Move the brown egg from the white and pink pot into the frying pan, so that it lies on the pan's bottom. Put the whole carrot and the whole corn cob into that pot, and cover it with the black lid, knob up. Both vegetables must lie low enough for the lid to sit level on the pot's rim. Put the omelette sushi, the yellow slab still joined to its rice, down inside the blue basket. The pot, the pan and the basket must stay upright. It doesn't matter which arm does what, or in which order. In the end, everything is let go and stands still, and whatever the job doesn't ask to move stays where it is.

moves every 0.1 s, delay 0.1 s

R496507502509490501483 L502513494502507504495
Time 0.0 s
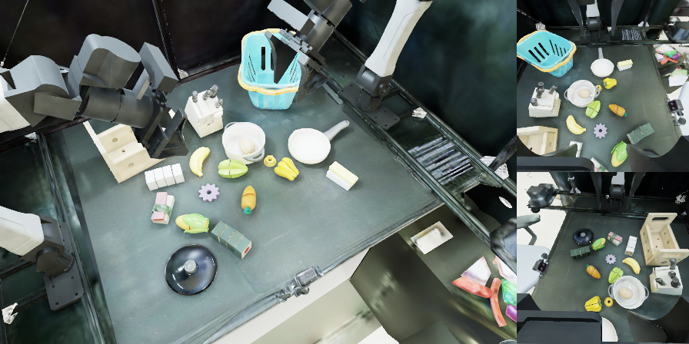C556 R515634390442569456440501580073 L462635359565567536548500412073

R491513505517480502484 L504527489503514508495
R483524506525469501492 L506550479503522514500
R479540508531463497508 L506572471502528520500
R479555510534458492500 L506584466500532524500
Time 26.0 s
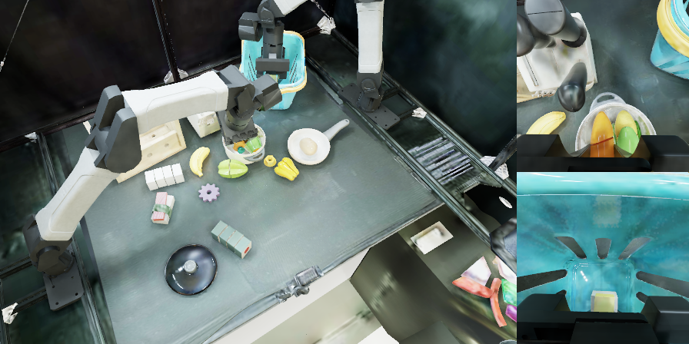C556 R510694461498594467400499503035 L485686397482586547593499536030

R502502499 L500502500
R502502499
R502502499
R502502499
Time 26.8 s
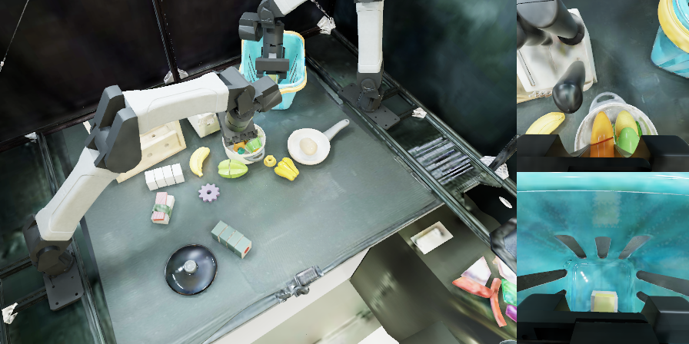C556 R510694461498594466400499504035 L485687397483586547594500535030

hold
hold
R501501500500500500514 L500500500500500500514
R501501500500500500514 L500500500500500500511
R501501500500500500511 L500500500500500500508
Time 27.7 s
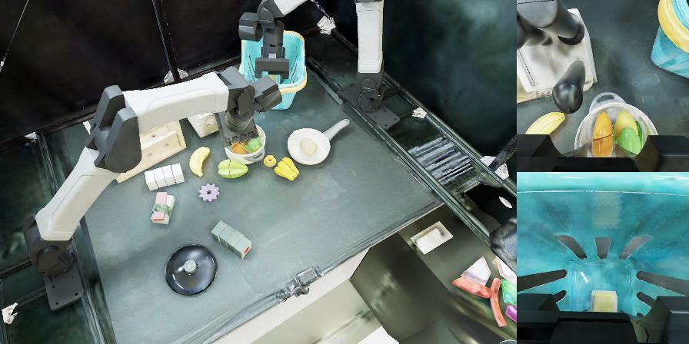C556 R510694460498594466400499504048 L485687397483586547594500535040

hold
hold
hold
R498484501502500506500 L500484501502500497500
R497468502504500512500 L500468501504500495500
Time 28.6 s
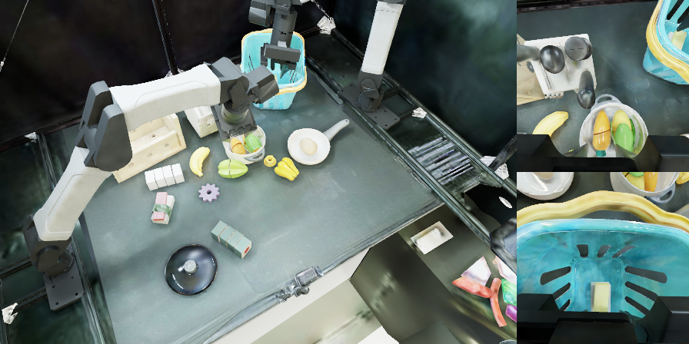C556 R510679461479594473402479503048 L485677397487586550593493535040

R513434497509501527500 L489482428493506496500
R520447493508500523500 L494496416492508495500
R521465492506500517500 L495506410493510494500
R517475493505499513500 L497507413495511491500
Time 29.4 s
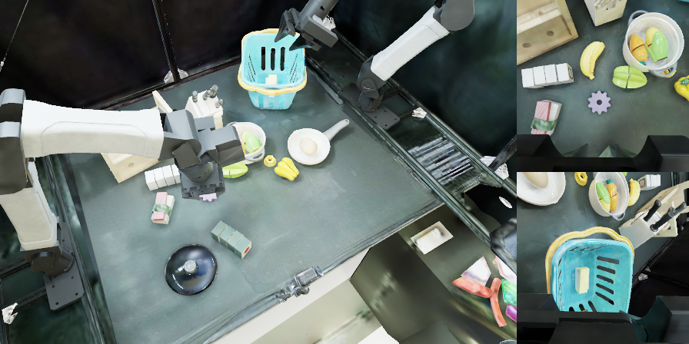C556 R516654459446582484417445499048 L470677348500592540599494513040

R501495499 L499504425497518487500
R500495499 L497504431497518489500
R500495499 L500502447497514491500
R500496499 L502500459498510492500
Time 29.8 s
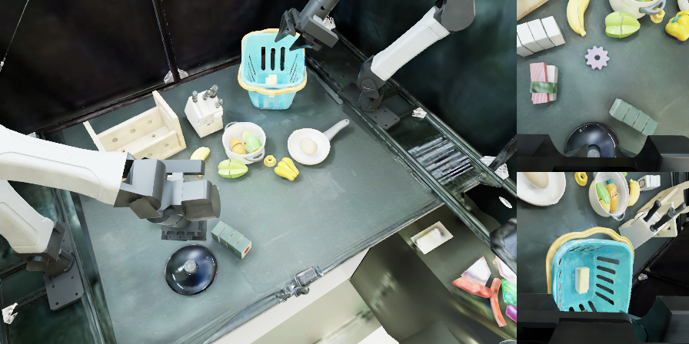C556 R517654459445582484417444499048 L465680324516592536599487490040

R500498500 L505498477498505494500
L505497488499501495500
L506496494499500496500
L504496495499499496500
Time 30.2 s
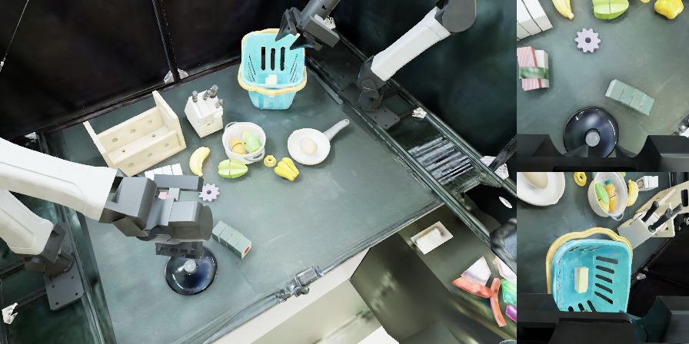C556 R517653459444582485417444499048 L465680318521592533597484483040

L503497495499499497500
L503497495
L503497495
L502498496
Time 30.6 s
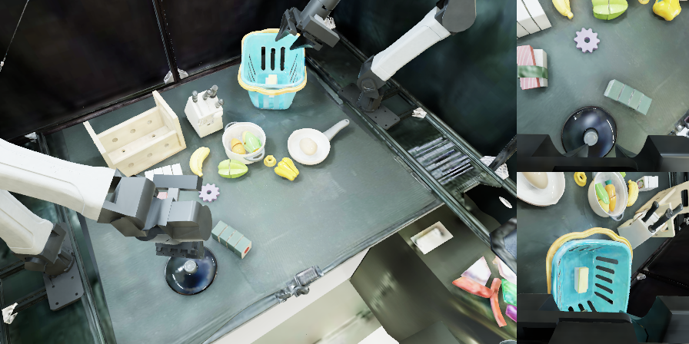C556 R517653459444582485417444499048 L466680317522592533597482484040

L501498498
hold
hold
hold
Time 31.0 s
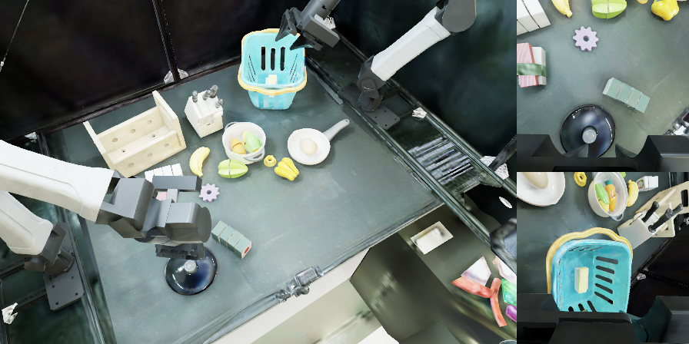C556 R517653459444582485418443499048 L466680317523592533597481485040

hold
L497512499500501505510
L495523498501501509510
L491534499501502513506
L488543499501501517500
L488539500501501516500
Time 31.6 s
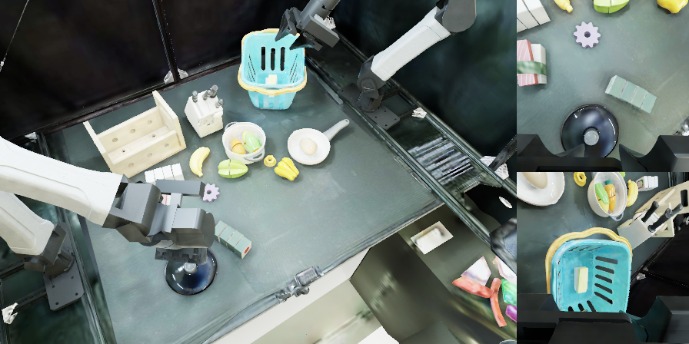C556 R517653459444581485418443499048 L465684316518593533598486484051

L489533501501501514500
L492522501501501509500
L494514501501501506500
L496510501501501504500
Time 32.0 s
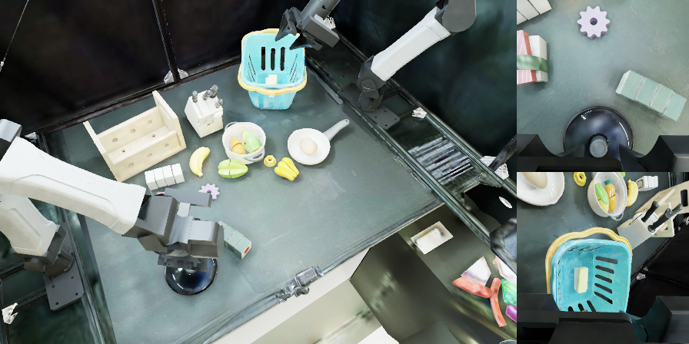C556 R517653459444581485418443499048 L463691316509594533599497484051

L496509501501501504500
L496509501501501504500
L495509501501501504500
L496508501501501504500
L497506501501501503500
L498503501
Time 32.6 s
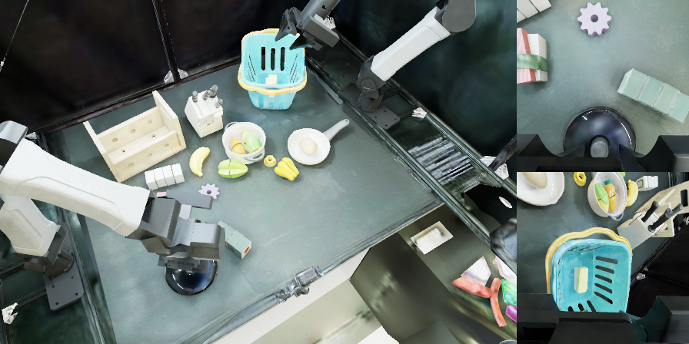C556 R517653459444581485418443499048 L463693316507594534599499484051

hold
hold
hold
L499500501500500500465
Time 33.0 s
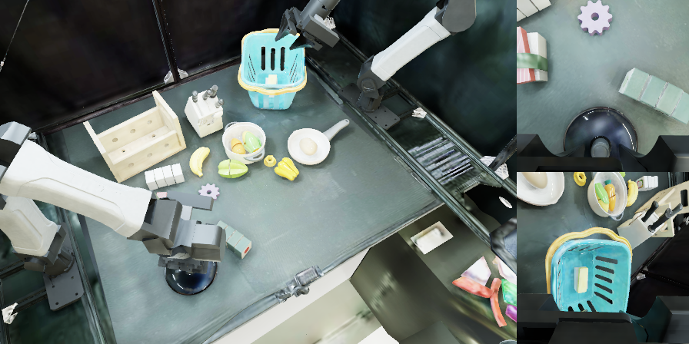C556 R517653459444581485418443499048 L462694316506594534599500484051

L499500501500500500465
L499500501500500500478
L500500501500500500493
L500500501500500500493
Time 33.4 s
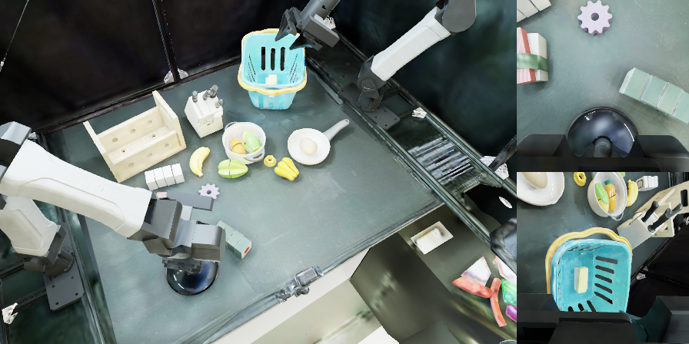C556 R517653459444581485418443499048 L462694316505594534599500483024

L500500501500500500493
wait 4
L501484501499500496490
L502468503497501493490
L501446513494501491490
L499427523491501492490
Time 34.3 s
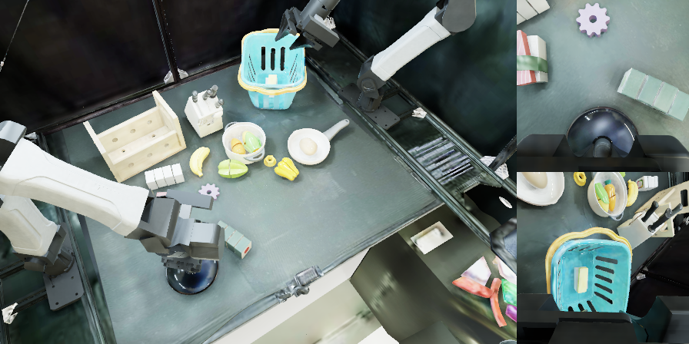C556 R517653459444581485418443499048 L462693316507594534598499482024

L500427542487501500490
L502433552483504507490
L506457564484510511490
L507479569486515514490
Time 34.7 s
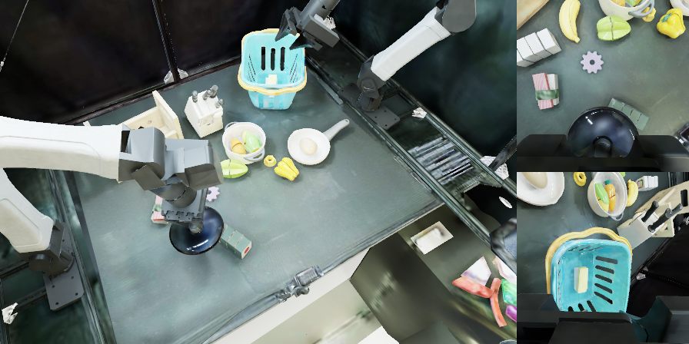C556 R517653459444581485418443499048 L467669334514596525598490486024

L510498566490521511490
L515502565494525506490
L520500565499527501490
L525499568503528497490
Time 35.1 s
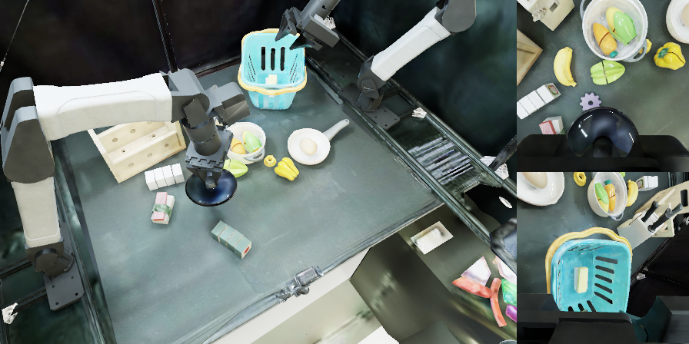C556 R517653459444581485418443499048 L474669359507598517596498473024

L527500570507528496490
L527502571509528495490
L526503566511525495490
L525502562511521494490
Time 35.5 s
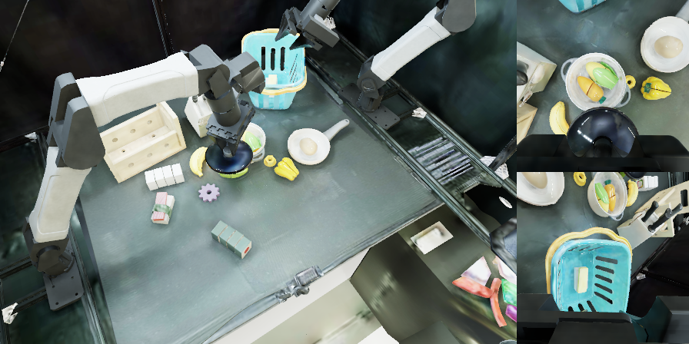C556 R517653459444581485418443499048 L482671379514597521588498453024

L520500548509516495490
L518498538508512495490
L511497522505508496490
L507496512502505497490
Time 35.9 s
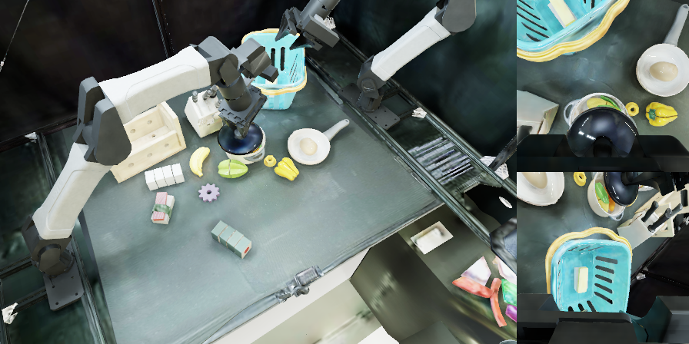C556 R517653459444581485418443499048 L488673397521594528578501438024

L505496506501503497490
L505496505500501497490
L503497504
L503497504499500497490
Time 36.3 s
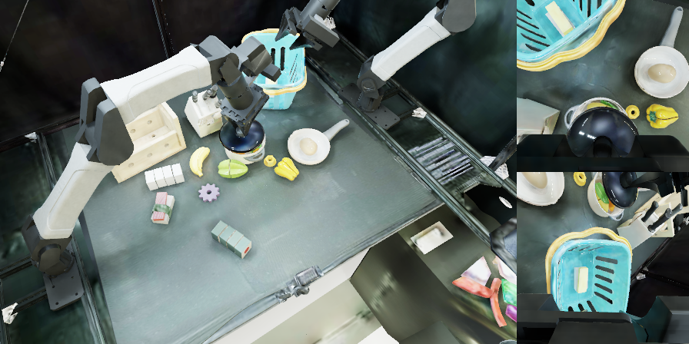C556 R517653459444581485418443499048 L489673398523593529576501435024

L502497504
L501499503
hold
hold
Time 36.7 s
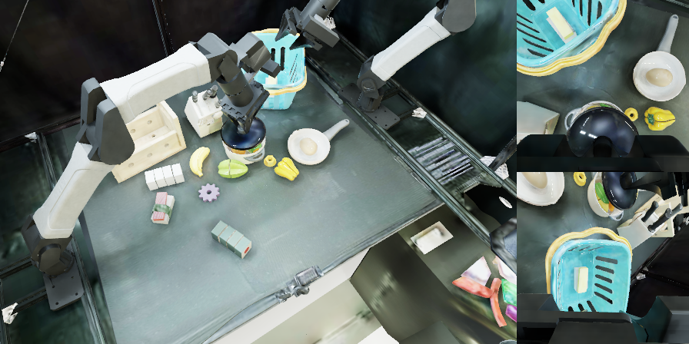C556 R517653459444581485418443499048 L490672399525592529576499435024

L499501498
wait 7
L500508503500499501490
L501516508
L501523508499499503490
L500528507499499504490
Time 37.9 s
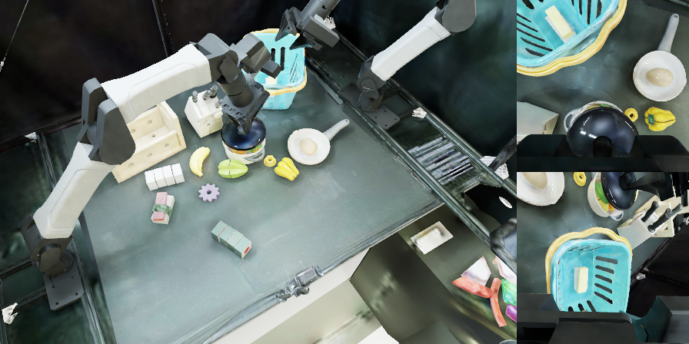C556 R517653459444581485418443499048 L490674399525593528576499435024

L501522507499499503490
L501510507
L502501507
L501501506
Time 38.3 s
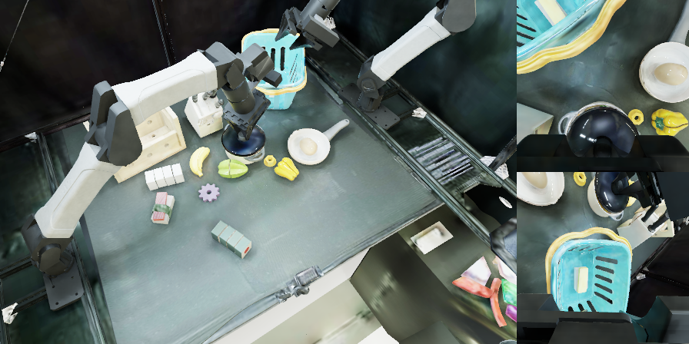C556 R517653459444581485418443499048 L490680400522594525576500435024

L501501506
L500501506
L500501505
L500501503
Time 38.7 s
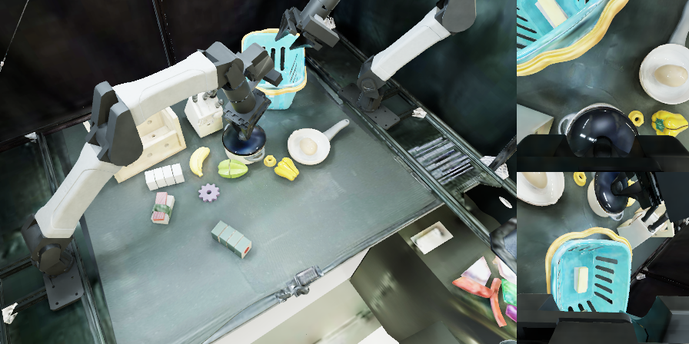C556 R517653459444581485418443499048 L490680400522594526576500436024

L500501502
hold
hold
L501500501501500500519
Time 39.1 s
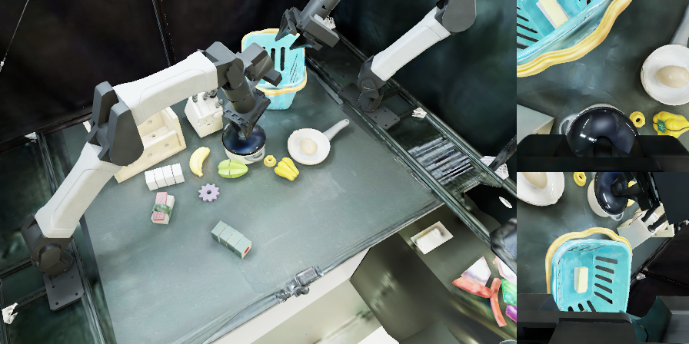C556 R517653459444581485418443499048 L490680401522594526577500436024

L501500501501500500519
L500500501501500500516
hold
hold
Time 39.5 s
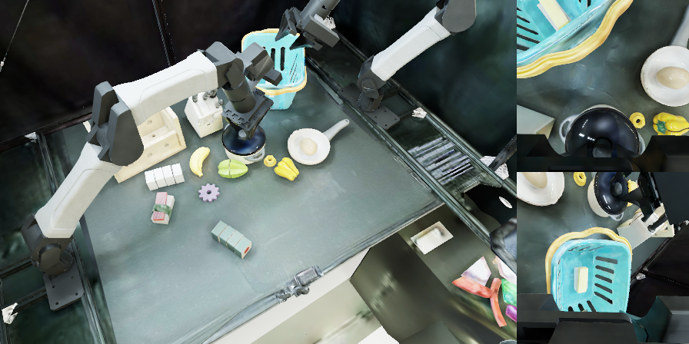C556 R517653459444581485418443499048 L490680401522594526577500436044

hold
L498500498
L498500498
L499499498
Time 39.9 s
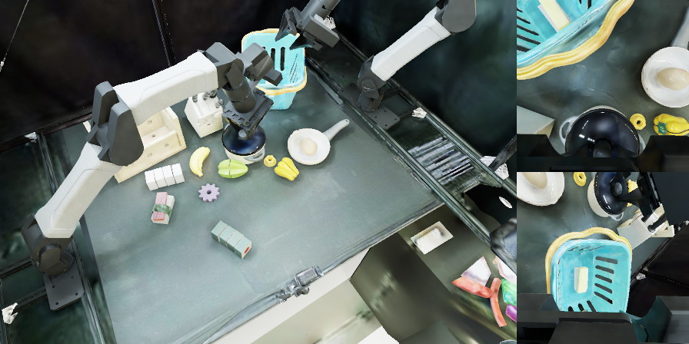C556 R517653459444581485418443499048 L490680401522594527577500436043

L499499499
L499485498502500498500
L498472498503500496500
L495458496505500494500
L493444494506500493500
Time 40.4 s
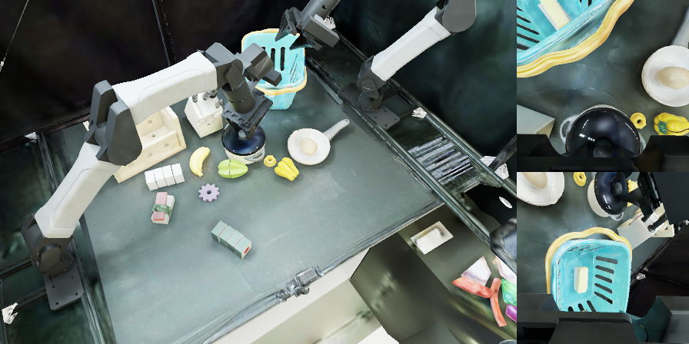C556 R517653459444581485418443499048 L490680401522594527577500436043

L486439487506500493500
L480440483505500494500
L477454480502500497500
L482467483
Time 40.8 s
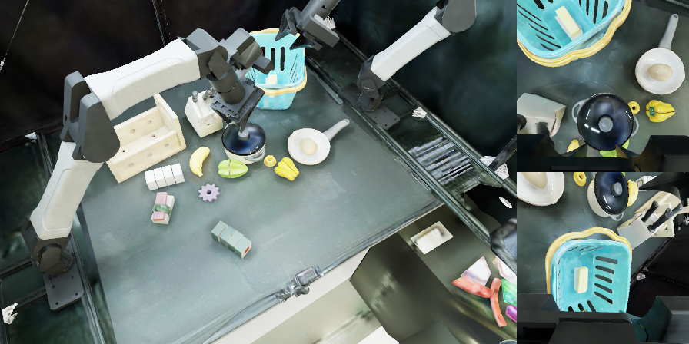C556 R517653459444581485418443499048 L484667397526592530577499436043

L489480489
L493489493
L498489496
L498489497
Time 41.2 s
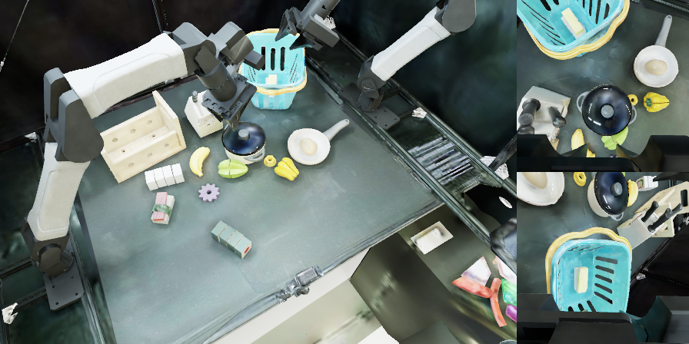C556 R517653459444581485418443499048 L481663394526592530577499436043

L498488497
L499487497
L499488497
L499488497
L499491498
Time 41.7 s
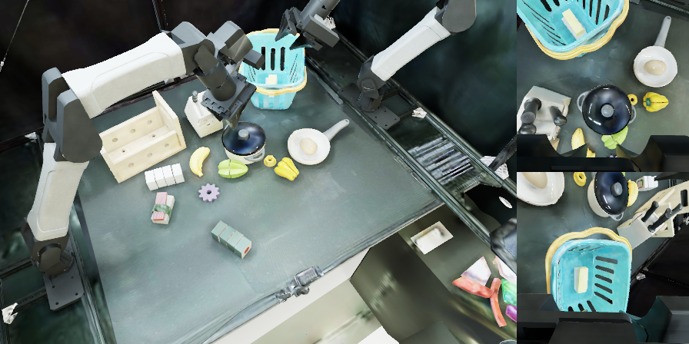C556 R517653459444581485418443499048 L481662394526591531577499436043

L499496498
L499500498
hold
hold
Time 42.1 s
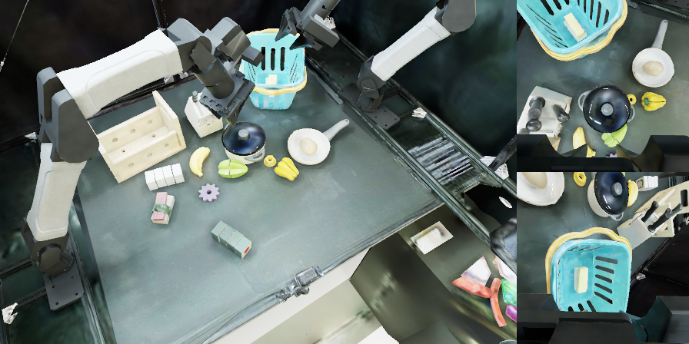C556 R517653459444581485418443499048 L481660394527591531577499436043

hold
hold
hold
L502500500
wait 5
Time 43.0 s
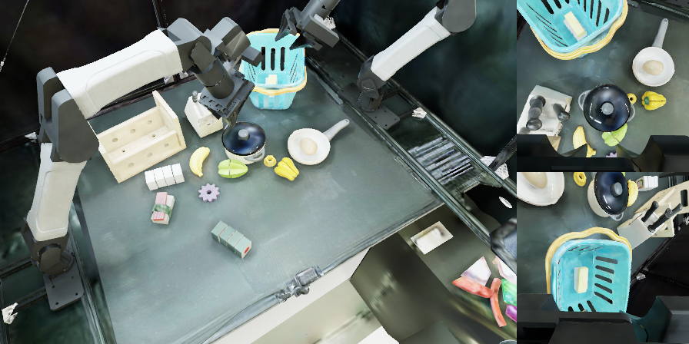C556 R517653459444581485418443499048 L480660394527591531577499436043

hold
hold
hold
hold
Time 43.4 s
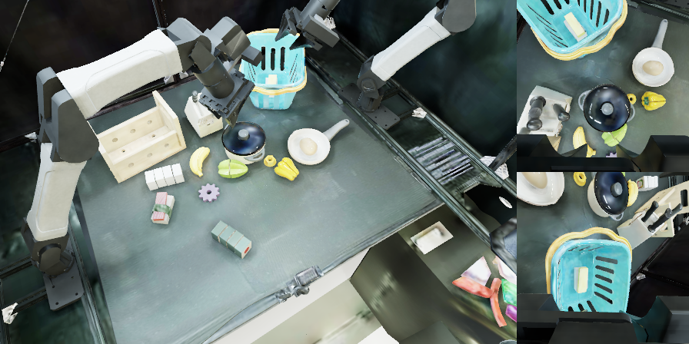C556 R517653459444581485418443499048 L480660394527591531577499436043

hold
hold
hold
hold
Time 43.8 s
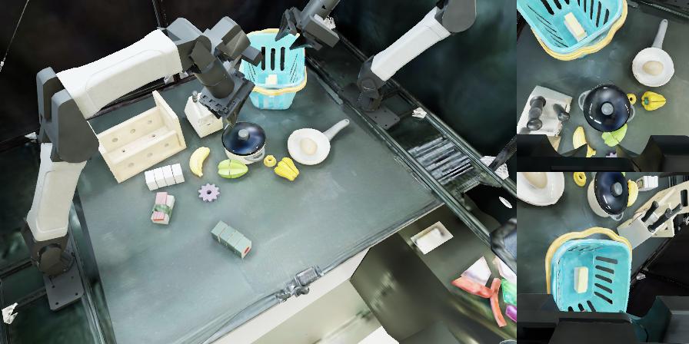C556 R517653459444581485418443499048 L480660394527591531577499436043

done
